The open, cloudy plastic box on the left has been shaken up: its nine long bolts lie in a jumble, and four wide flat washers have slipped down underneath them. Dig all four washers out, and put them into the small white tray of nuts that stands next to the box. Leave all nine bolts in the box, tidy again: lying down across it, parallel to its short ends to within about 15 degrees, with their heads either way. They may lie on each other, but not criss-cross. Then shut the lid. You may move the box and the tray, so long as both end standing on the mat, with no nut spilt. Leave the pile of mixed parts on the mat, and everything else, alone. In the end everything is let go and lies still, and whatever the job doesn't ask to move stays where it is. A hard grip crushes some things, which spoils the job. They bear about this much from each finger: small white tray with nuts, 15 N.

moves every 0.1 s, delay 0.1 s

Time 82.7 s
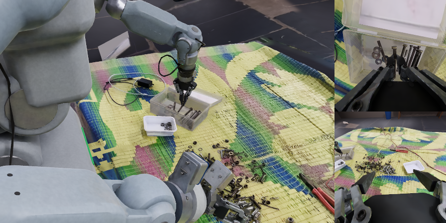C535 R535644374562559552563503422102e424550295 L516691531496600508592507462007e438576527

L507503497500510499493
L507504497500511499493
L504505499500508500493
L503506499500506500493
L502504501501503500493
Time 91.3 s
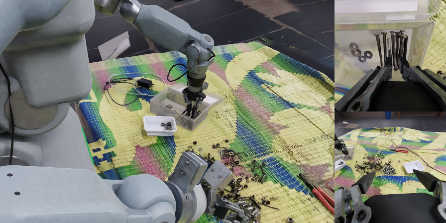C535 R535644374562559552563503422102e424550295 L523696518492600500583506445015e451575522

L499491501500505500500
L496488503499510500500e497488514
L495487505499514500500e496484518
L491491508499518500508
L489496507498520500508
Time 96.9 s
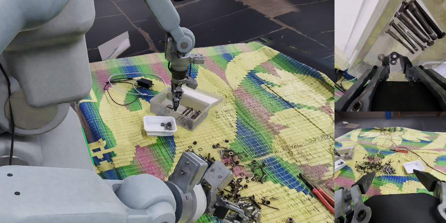C535 R535644374562559552563503422102e424550295 L507692529492600499513500401024e467539533

L494458480500498500500e497458511
L483468470500498500500
L474484463
L475493464499498501500
L477497466
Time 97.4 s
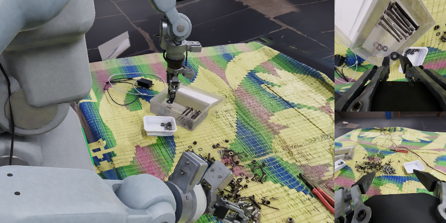C535 R535644374562559552563503422102e424550295 L502678518492600499517500401024e464525538

L479501470499499500500e503497498
L484504474499499500500e505500497
L484505481
L487505484500499500500
L490504485
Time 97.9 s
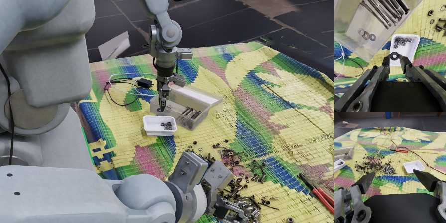C535 R535644374562559552563503422102e424550295 L493679507492600499519500402024e465525538

L492503489
L495502491
L496502492
L495502491
L495502492500499500500
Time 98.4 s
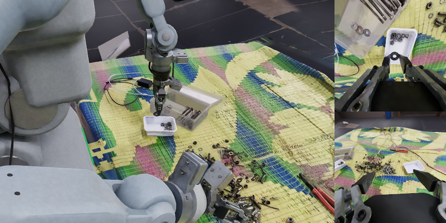C535 R535644374562559552563503422102e424550295 L490680503492600498520500402024e465527538

L495502492
L496501492
L498500495
L500500497
hold
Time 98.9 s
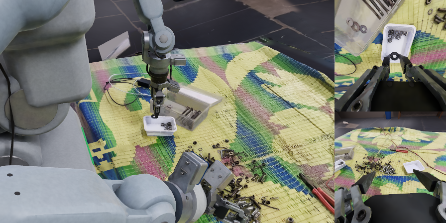C535 R535644374562559552563503422102e424550295 L488681500492600499521500402024e465528537

hold
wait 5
L498509499
L496518499
L494529500
L494534501
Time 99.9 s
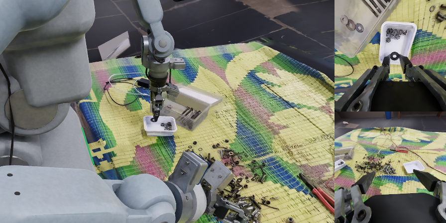C535 R535644374562559552563503422102e424550295 L487686499492600498521500402024e466531536

L495525501
L498514502
L502505502501500500514e497507500
L502502501501500500510e496505501
L500500501500500500507
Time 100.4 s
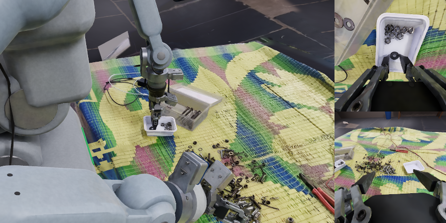C535 R535644374562559552563503422102e424550295 L486694499492600499521501402029e467539534

L499500503
L499500503
L499500502
L500492502500498500500
L501484501501496500500
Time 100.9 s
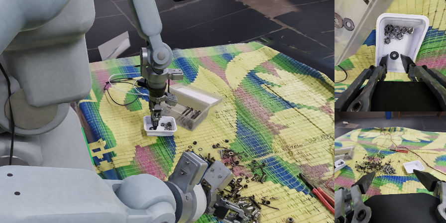C535 R535644374562559552563503422102e424550295 L486694499492600499521501402033e466539534

L504470501501491500500
L507459500500488500500
L513464513500486499500
L517474521501485499500e476489516
L517485530502484500506e476499514
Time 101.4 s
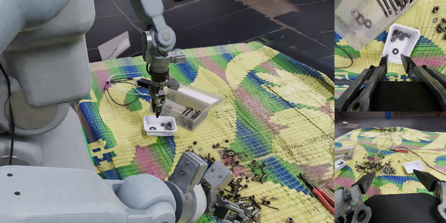C535 R535644374562559552563503422102e424550295 L488681502491600499537502407033e461530540

L519492531501483499506
L514496525501488499505
L512501527502488500500
L513504530501485500500e485515504
L511503524501489500500e483517505
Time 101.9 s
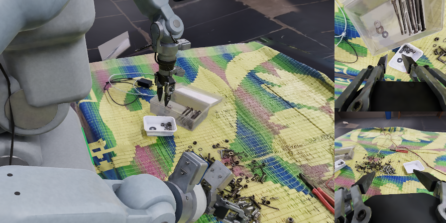C535 R535644374562559552563503422102e424550295 L496677516492600499561504421039e453530544

L508509521501488500500
L510513520501487500500
L507510519502490500500e492518499
L504514511501495500500e489522499
L501518502499496499500
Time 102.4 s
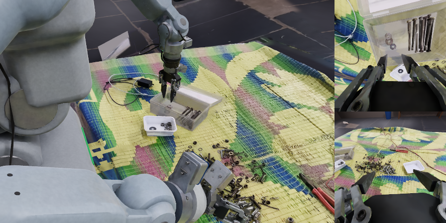C535 R535644374562559552563503422102e424550295 L500680527492600500574506433039e449537545

L499519503500496500500
L501515502501497500500
L502512501e493519496
L501507501e488518498
L499506499499498500500
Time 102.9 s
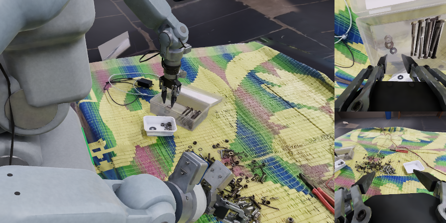C535 R535644374562559552563503422102e424550295 L500688528492600500577506437039e447546543

L500506500
L499508500
L500508498e495512497
L500508499500499500500e493514496
L500505498
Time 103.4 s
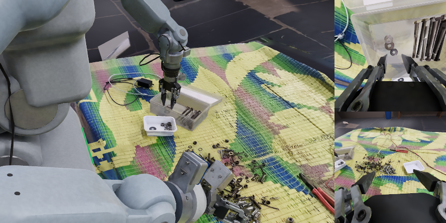C535 R535644374562559552563503422102e424550295 L500692528492600499578506438039e445551542

L499502501
hold
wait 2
L500503501
L500506502
L500505501
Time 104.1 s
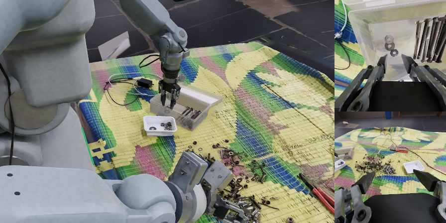C535 R535644374562559552563503422102e424550295 L500693529492600499579506439039e444553541

L500505499
L499507499e496510497
L499507498e495511496
L499505497
L501504498
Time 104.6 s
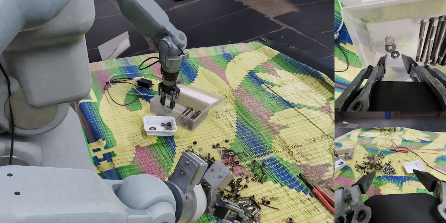C535 R535644374562559552563503422102e424550295 L499696529492600499579506439039e443556540

L501504498
L500505498
L500500500
hold
hold
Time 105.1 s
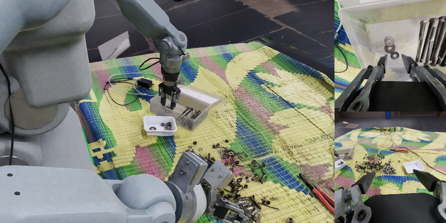C535 R535644374562559552563503422102e424550295 L500696529492600499579506439039e443556540

hold
L500500499500500500494
L500500499500500500494
L499500500500500500487
L499500500500500500487
L499500500500500500487
L500500500500500500487
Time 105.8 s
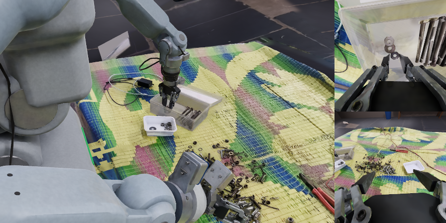C535 R535644374562559552563503422102e424550295 L500696529492600499579506439025e443556540

L500500500500500500487
L500500500500500500487
L500500500500500500494
L500500500500500500494
L501490500500501500494
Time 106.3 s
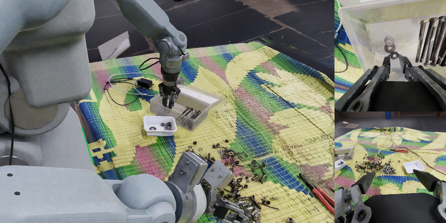C535 R535644374562559552563503422102e424550295 L500696529492600499579506439022e443556540

L501481500500501500504
L504465497500503500500
L505454493499506499500
L503459479498511499500e483485511
L497469468498515499500e485492507
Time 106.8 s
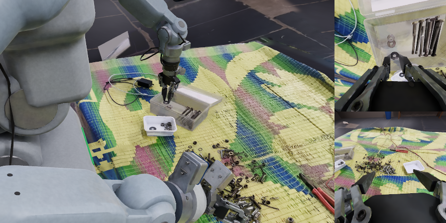C535 R535644374562559552563503422102e424550295 L499683529491600500575507434022e439549544

L491485458497516499500
L487494460497515500500
L487498467498512500500
L487503470499509500500
L488506473499507500500
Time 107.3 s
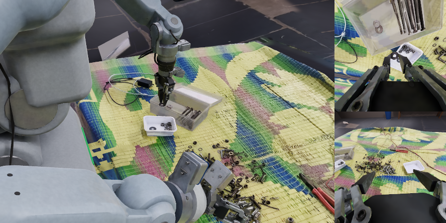C535 R535644374562559552563503422102e424550295 L495677514492600499559504419022e435548546

L488507476499507501500
L492505480499505501500
L494504483499504500500
L496503488499503500500
L496503490499503500500
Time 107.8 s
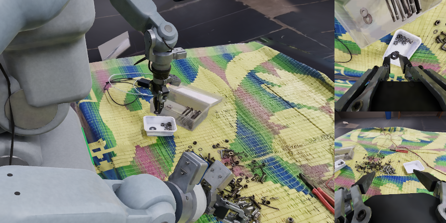C535 R535644374562559552563503422102e424550295 L490679504492600499550504414022e436550545

L497502491
L496502490500502500500
L497502490500502500500
L497502491499503500500e507498499
L497502492e506498499
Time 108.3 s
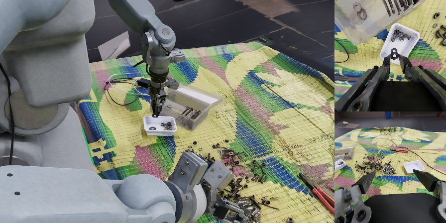C535 R535644374562559552563503422102e424550295 L488680500492600499547503412022e436551545

L499501495
L501500496
L501500498
hold
hold
hold
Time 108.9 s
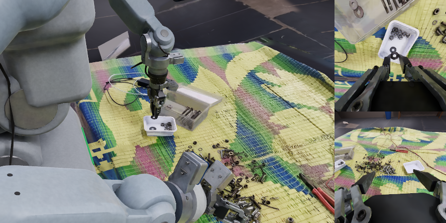C535 R535644374562559552563503422102e424550295 L487681499492600499546503411022e438551544

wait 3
L499509499
L498517499
L495528500
L494533502501500500500
L495525502
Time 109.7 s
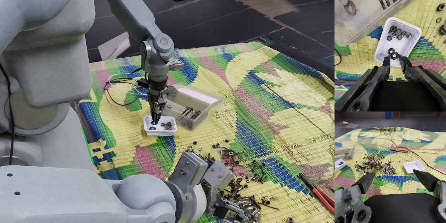C535 R535644374562559552563503422102e424550295 L487688497493600498545502411022e439554542

L496514503
L500505503501500500514
L500502502501500500510
L500501501500500500507
hold
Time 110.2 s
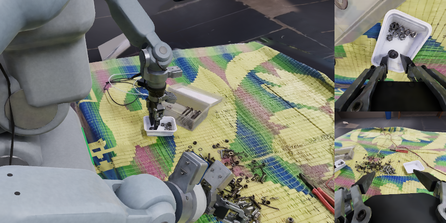C535 R535644374562559552563503422102e424550295 L486693498492600499545503411031e440557541

L500501502
L500501502
L500493501501497500500
L501484500502495499500
L505469502504490497500
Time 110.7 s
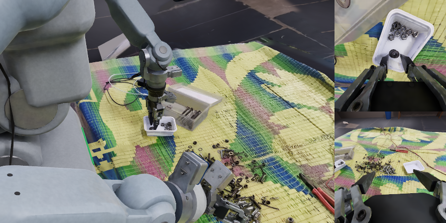C535 R535644374562559552563503422102e424550295 L485692498492600500548504412032e440556541

L509458503505486496500
L513464511505484496500
L515475518505483495500e485496505
L515486529506483496506e485500503
L514492531505483496506
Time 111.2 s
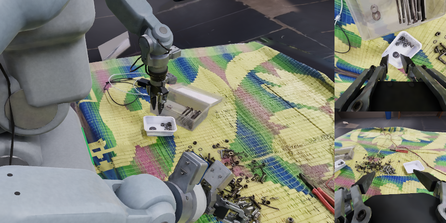C535 R535644374562559552563503422102e424550295 L490678504496600508567508426032e434552545

L516496535505482496507
L515498538506481496500
L515502537507482496500
L514506536506483497500
L509506522504489498500
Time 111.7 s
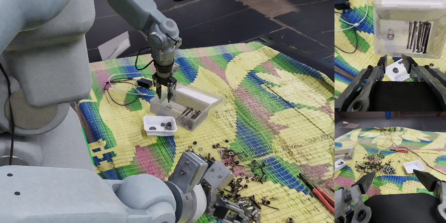C535 R535644374562559552563503422102e424550295 L498677522500598518588509453039e432553545

L510508523504489498500
L511512525504488497500
L510509522503490498500e501511494
L504513515502494499500e500513493
L503517509501495499500
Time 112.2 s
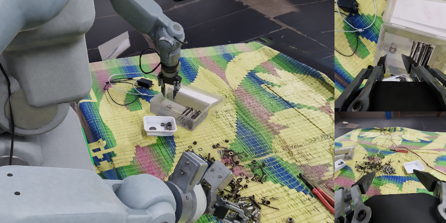C535 R535644374562559552563503422102e424550295 L502682533499597524595508470039e434557542

L500518509501496499500
L501514509501496499500
L502511507501497500500
L502506504
L502505502
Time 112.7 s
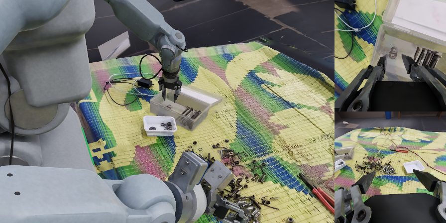C535 R535644374562559552563503422102e424550295 L502689536499597526597508475039e435561540

L501506502500499499500
L501507501
L500507502
L501507503501498500500
L501505502
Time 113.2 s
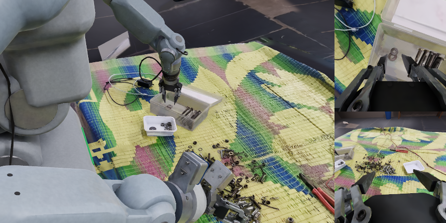C535 R535644374562559552563503422102e424550295 L503692537499597526597507476039e436562539

L501503501
hold
hold
hold
hold
